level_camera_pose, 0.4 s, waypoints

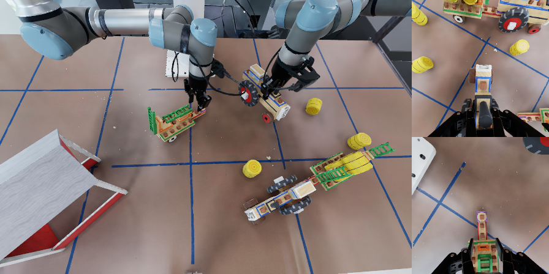R -16 605 434, -9 99 -14, 64 -4 -77, 55. L 276 529 439, 0 100 0, -84 0 -54, 32. Camera 700, 4 90 42, 100 -5 0
R496651358491599486564496423055 L569632360500600500416500446032

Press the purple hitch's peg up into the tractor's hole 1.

R496655359485598487565500424055 L569632360500600500416500446022
